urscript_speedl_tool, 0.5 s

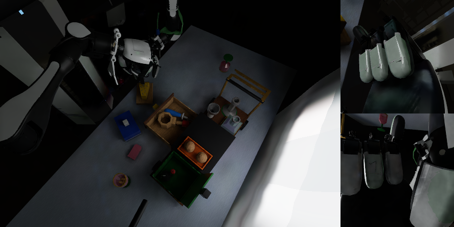R -114 558 433, -1 87 50, -100 1 -4, 46, tips 39 104 69, 40 33 75, 23 74 8, 39 72 -5, 53 72 -17. L -109 657 483, 7 61 -79, -99 -2 -11, 57, tips 28 -113 74, 30 -31 78, 20 -74 9, 32 -73 -5, 47 -73 -20. Camera 717, 0 91 41, 100 0 0

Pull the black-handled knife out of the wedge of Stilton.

speedl(in_tool([0.000, 0.000, 0.000, 0.00, 0.00, 0.00]), a=5) # right
rq_move(142) # right
set_thumb([0.000, 0.000, 0.000]) # right
set_index([0.000, 0.000, 0.000]) # right
set_middle([0.000, 0.000, 0.000]) # right
set_ring([0.000, 0.000, 0.000]) # right
set_little([0.000, 0.000, 0.000]) # right
speedl(in_tool([0.000, 0.014, 0.016, -0.07, 0.07, 0.10]), a=5) # left
rq_move(86) # left
set_thumb([0.000, 0.000, 0.000]) # left
set_index([0.000, 0.000, 0.000]) # left
set_middle([0.000, 0.000, 0.000]) # left
set_ring([0.000, 0.000, 0.000]) # left
set_little([0.000, 0.000, 0.000]) # left
